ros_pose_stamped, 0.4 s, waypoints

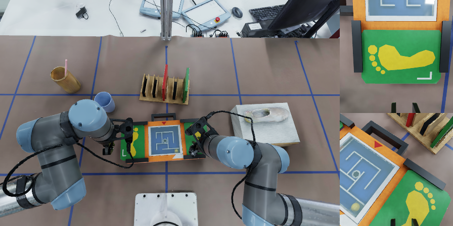R 328 -135 108, 28 13 -95, 62 -78 7, 28. L 330 218 127, -1 10 -99, -100 -6 0, 28. Camera 191 -3 820, 35 -2 -94, -2 -100 2
right_pose: {position: {x: 0.3277, y: -0.1351, z: 0.1079}, orientation: {x: -0.931, y: -0.329, z: -0.155, w: 0.017}}
right_gripper: {position: 0.0275}
left_pose: {position: {x: 0.3304, y: 0.2179, z: 0.1268}, orientation: {x: -0.725, y: 0.686, z: 0.039, w: 0.035}}
left_gripper: {position: 0.0280}

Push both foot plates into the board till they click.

right_pose: {position: {x: 0.3465, y: -0.1790, z: 0.1114}, orientation: {x: -0.822, y: -0.566, z: -0.056, w: -0.046}}
right_gripper: {position: 0.0280}
left_pose: {position: {x: 0.3305, y: 0.2179, z: 0.1269}, orientation: {x: -0.725, y: 0.686, z: 0.039, w: 0.035}}
left_gripper: {position: 0.0279}
